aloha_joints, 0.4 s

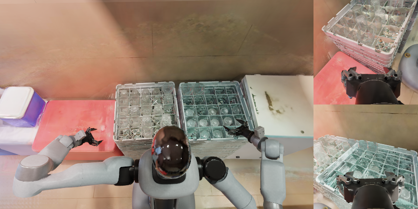R joints -135 49 110 123 55 -29 -50, 299 -430 885, 74 34 -58, 42 -91 -1, 101. L joints 47 36 34 -112 -57 -23 27, 289 439 764, 43 -40 -81, -83 -52 -19, 90. Camera -115 50 1942, 47 -1 -88, -4 -100 -1
[0.814, 0.629, 0.589, -1.956, -0.995, -0.395, 0.468, 0.89, -2.353, 0.861, 1.912, 2.139, 0.967, -0.512, -0.865, 1.00]

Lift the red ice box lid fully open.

[0.867, 0.522, 0.823, -2.010, -0.700, -0.313, -0.003, 0.95, -2.353, 0.861, 1.912, 2.139, 0.967, -0.512, -0.865, 1.00]
